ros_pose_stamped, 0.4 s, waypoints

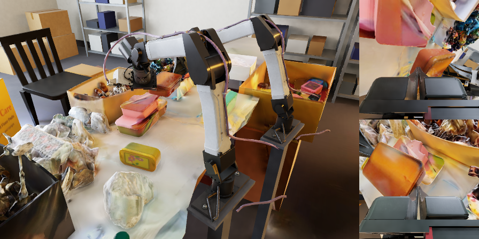R 470 -70 171, 41 81 -42, 77 -55 -32, 0. L 426 97 182, 48 -43 -76, 55 -53 65, 0. Camera -267 728 589, 57 -65 -51, -75 -66 0
right_pose: {position: {x: 0.4697, y: -0.0699, z: 0.1706}, orientation: {x: -0.787, y: -0.305, z: -0.398, w: 0.361}}
right_gripper: {position: 0.0000}
left_pose: {position: {x: 0.4256, y: 0.0974, z: 0.1817}, orientation: {x: 0.861, y: 0.374, z: 0.145, w: 0.312}}
left_gripper: {position: 0.0000}

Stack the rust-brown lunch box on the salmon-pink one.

right_pose: {position: {x: 0.4750, y: 0.0149, z: 0.2019}, orientation: {x: -0.764, y: -0.320, z: -0.390, w: 0.403}}
left_pose: {position: {x: 0.4525, y: 0.1194, z: 0.2114}, orientation: {x: 0.866, y: 0.312, z: 0.126, w: 0.371}}
